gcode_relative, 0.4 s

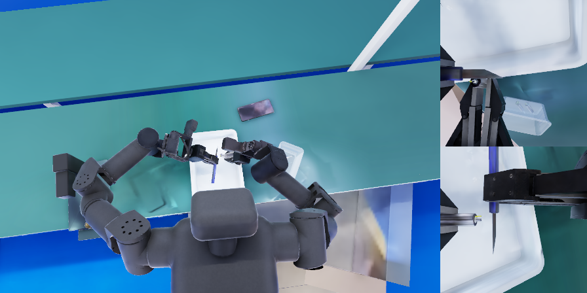R 347 -41 128, 10 55 -83, 98 -17 1, 13. L 326 23 153, -17 -72 -67, -9 -66 74, 15. Camera 23 1 1298, 30 -1 -95, -4 -100 -1

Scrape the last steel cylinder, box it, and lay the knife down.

T1 G91 G1 X-0.3 Y0.4 Z0.2 A0.0 B0.0 C0.0 S0.0
T2 G91 G1 X0.0 Y-1.3 Z-1.6 A0.0 B0.0 C0.0 S0.0
